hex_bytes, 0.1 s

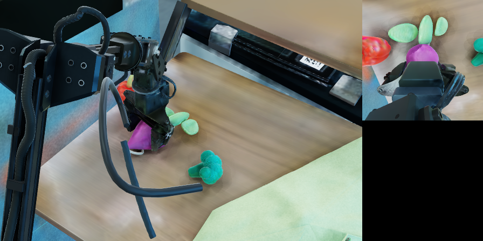R -54 612 628, -1 100 1, 68 2 -74, 52. Camera 646, 0 68 73, 100 0 0

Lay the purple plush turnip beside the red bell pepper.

7F27FF7D985882672E000
